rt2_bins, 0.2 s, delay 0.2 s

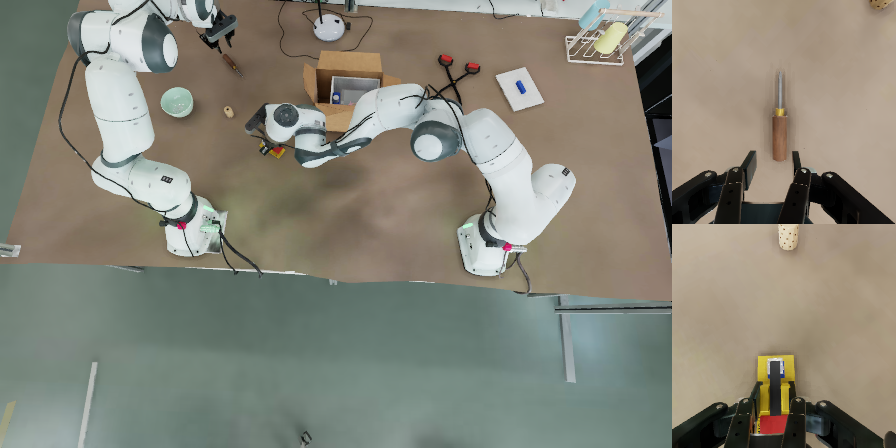R 292 271 22, 21 32 -92, 85 -52 1, 31. L 670 487 86, 0 0 -100, -69 73 0, 42. Camera -317 -10 1201, 26 1 -97, 6 -100 1

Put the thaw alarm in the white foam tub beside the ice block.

0 128 128 128 128 128 128 255 128 128 128 128 128 128 134
